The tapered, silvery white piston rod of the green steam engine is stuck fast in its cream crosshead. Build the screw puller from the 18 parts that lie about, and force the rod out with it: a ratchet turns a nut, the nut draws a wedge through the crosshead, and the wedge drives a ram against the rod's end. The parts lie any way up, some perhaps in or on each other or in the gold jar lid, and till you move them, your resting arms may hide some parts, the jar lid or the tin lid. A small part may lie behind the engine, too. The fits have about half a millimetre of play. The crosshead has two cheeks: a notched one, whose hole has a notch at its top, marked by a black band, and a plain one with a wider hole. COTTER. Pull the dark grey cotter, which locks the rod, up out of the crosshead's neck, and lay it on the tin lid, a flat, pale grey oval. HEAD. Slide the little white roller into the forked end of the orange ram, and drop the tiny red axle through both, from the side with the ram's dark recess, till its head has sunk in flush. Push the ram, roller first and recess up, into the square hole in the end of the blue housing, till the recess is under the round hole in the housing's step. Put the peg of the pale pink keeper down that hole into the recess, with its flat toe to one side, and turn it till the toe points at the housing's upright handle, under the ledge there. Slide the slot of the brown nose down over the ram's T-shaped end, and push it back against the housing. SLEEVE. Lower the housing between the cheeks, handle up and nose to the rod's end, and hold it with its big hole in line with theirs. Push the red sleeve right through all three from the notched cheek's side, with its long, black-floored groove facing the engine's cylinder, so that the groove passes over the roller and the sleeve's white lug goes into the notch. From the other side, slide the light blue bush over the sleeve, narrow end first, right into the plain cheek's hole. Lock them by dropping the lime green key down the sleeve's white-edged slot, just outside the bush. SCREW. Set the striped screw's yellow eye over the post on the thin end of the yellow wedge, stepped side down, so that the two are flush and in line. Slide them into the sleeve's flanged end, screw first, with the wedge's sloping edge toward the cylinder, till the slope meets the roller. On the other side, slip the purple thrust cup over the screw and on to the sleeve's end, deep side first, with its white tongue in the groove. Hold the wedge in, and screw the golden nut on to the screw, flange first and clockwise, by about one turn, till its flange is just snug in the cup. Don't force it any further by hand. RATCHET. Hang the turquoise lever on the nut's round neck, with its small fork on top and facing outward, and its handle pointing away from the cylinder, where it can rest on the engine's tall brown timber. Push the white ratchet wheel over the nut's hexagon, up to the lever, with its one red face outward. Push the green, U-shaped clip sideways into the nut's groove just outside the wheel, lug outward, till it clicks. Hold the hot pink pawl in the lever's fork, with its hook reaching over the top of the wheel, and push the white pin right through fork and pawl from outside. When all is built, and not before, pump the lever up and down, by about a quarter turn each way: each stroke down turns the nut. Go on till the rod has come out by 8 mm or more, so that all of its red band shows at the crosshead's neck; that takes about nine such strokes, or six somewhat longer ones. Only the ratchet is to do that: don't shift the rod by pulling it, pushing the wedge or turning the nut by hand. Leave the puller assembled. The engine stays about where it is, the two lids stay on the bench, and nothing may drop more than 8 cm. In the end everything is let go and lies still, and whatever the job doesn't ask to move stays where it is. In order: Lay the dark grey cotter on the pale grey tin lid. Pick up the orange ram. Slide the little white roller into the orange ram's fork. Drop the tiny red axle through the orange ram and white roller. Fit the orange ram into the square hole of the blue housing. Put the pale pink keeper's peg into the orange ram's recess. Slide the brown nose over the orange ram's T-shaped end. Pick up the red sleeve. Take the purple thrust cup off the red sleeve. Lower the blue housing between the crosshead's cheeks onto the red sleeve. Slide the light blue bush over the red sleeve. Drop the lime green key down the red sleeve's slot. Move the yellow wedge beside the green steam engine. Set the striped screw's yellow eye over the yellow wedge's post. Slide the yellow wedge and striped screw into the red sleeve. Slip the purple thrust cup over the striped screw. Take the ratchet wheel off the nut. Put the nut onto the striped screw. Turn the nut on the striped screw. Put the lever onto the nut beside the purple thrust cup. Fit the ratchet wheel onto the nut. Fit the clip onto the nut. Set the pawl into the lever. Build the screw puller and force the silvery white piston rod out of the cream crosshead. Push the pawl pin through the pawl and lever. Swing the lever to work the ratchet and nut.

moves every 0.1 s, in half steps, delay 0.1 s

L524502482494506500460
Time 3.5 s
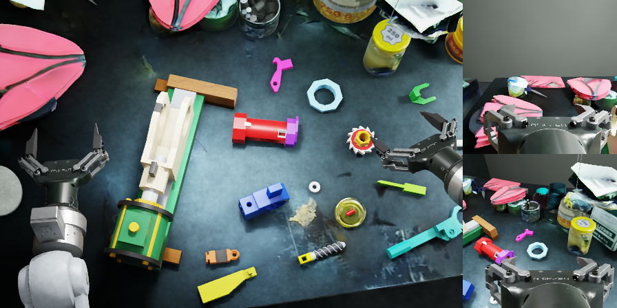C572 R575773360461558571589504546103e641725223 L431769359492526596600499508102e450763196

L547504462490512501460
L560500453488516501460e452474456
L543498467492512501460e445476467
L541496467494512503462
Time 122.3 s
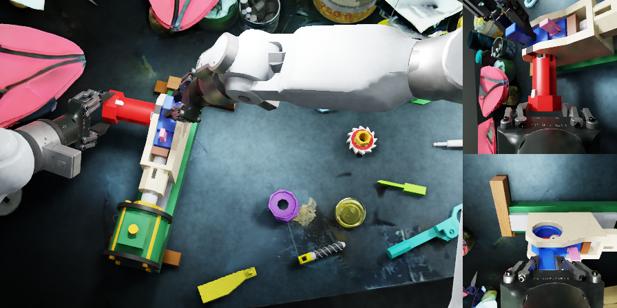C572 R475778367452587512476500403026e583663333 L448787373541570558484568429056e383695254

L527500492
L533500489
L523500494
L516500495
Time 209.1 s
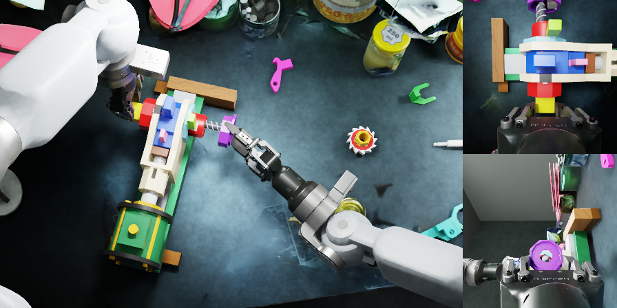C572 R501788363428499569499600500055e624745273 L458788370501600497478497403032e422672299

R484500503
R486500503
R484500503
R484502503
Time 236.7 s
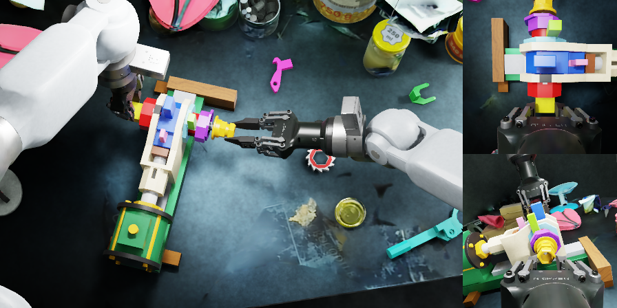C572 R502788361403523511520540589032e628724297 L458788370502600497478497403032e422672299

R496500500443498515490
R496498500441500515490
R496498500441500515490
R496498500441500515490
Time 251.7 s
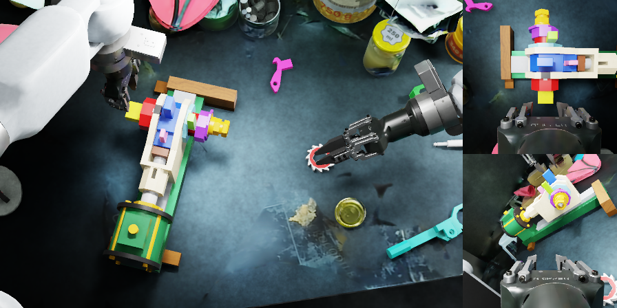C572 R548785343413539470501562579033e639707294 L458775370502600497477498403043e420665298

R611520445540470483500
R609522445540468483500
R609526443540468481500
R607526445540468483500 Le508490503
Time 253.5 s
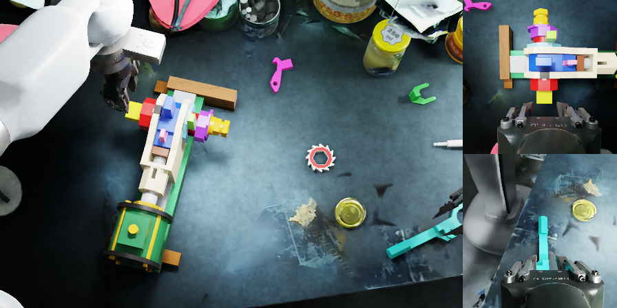C572 R600808318451585478459499591033e655685269 L458776370502600497477497403043e421664298

R479538484
R487528489
R489524491
R495514494
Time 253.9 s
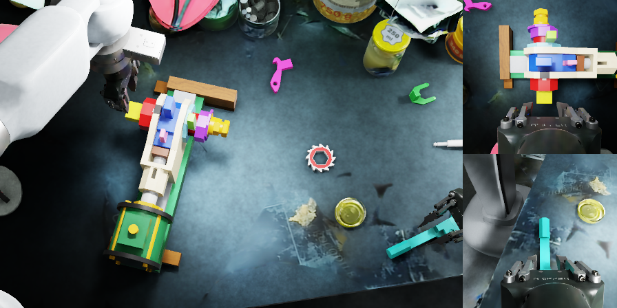C572 R596815316451584478458500591033e654688272 L458776370502600497478497403043e421664298

R498506496
R502504498500498500467
R502502498500498500467
R502502498500500500479
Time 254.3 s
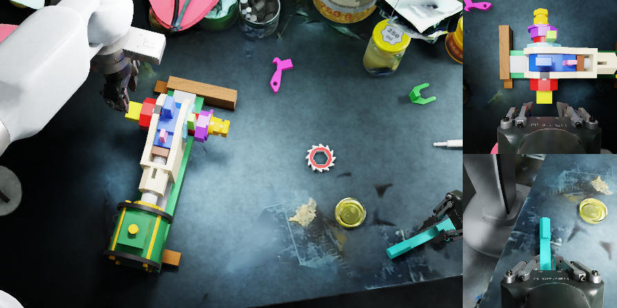C572 R595816315451584477458500591020e654688272 L458776370502600497478497403043e421664298

R502502498500500500484
R502502498500500500484
R500502498500500500484
R502474498
R502446498
R497426508
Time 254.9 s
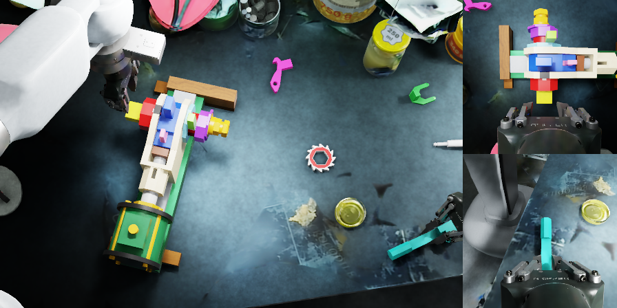C572 R597812313452584476458501591018e654686270 L458776370502600497478497403043e421664298

R493424513
R493454509
R495480510
R496494506
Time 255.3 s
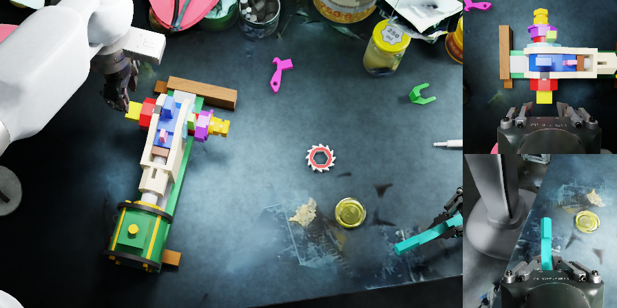C572 R596803314452585477458500591018e656682266 L458776370502600497478497403043e421664298

R498494506
R496494506
R495494508
R498496506
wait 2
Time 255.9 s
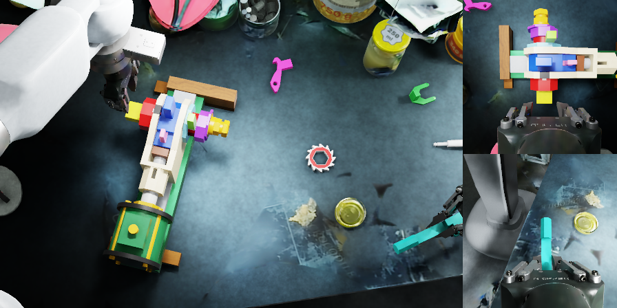C572 R596803315451584477458500591018e656683267 L458776370502600497478497403043e421664298

hold
R479484516483516507490
R459468531469532515490
R450472548466538517490
R452478548465538515490
R444482549464538517490
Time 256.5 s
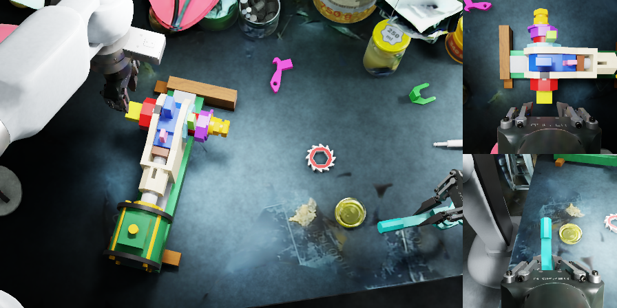C572 R587797320437573473478517596018e654687272 L458776370502600497478497403043e421664298

R443486553464538517490
R442490551464538517490
R440492549465538515490
R440494549463538515490
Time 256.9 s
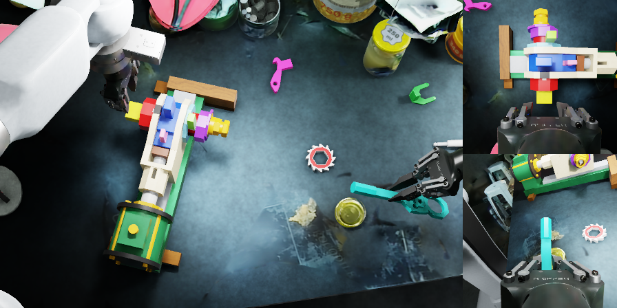C572 R572792333419555477504543590018e650696281 L458776370502600497478497403043e421664298

R438496549462538517490
R436500549464538517490
R436502549464536517490
R434502549462536517490
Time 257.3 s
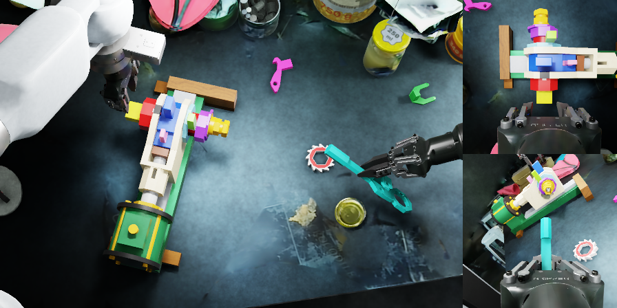C572 R558790344408538489519567572018e646703285 L458776370502600497478497403043e421664298

R434502549462538517490
R434504547462538519490
R432504543462536519490
R430506542462536517490
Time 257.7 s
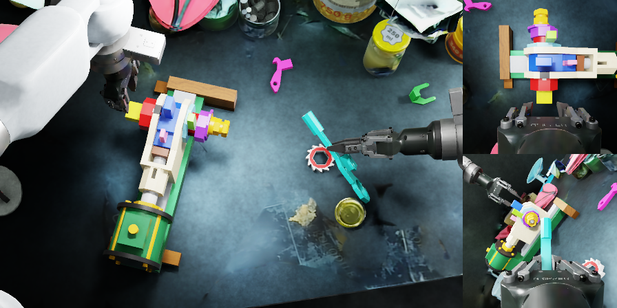C572 R545789356404525508526586544018e642710287 L458776370502600497478497403043e421664298

R430504542464536517490
R428506540464534519490
R428508540462534521490
R428510540462536519490
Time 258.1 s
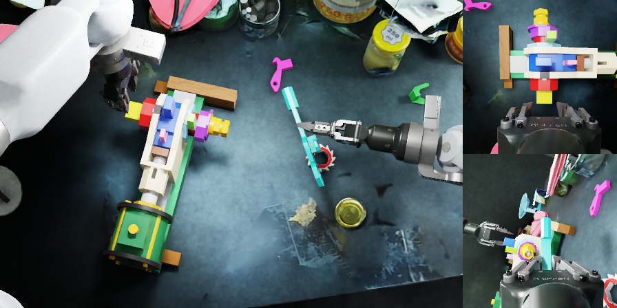C572 R533790366405518527523596516018e640716288 L458776370502600497478497403043e421664298

R431512538464536519490
R431512536464536519490
R433516537464536519490
R437516531466532519490e465558487
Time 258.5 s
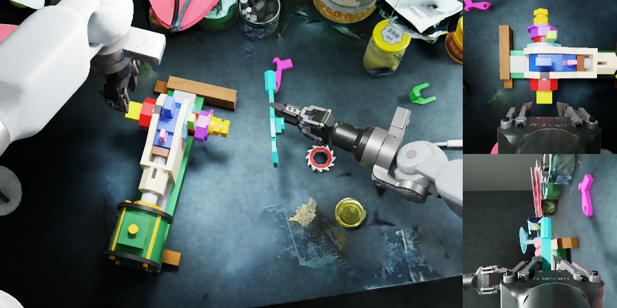C572 R519792377416516552508598482018e634726287 L458776370502600497478497403043e421664298

R444520525468530517490e463562483
R458520523473528516490
R465518515477522512490
R479512506487512507490
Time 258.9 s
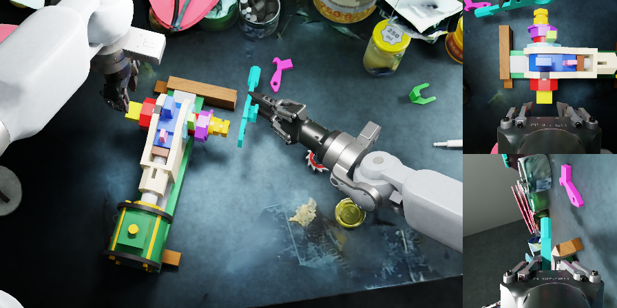C572 R512796383425519563493593464018e628734286 L458776370502600497478497403043e421664298

R490502497e491518485
Re497512486
R498502496
R494502496
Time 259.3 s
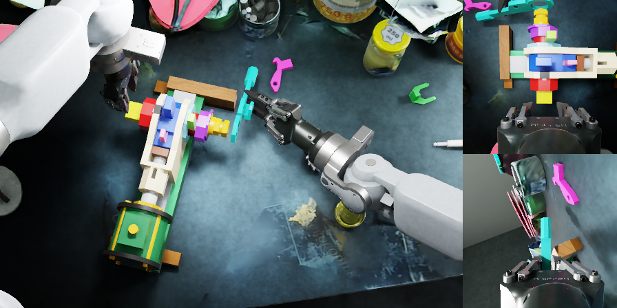C572 R510797384427519565490592461018e626737284 L458776370502600497478497403043e421664298

R494502496
R496502496
R498502496
hold
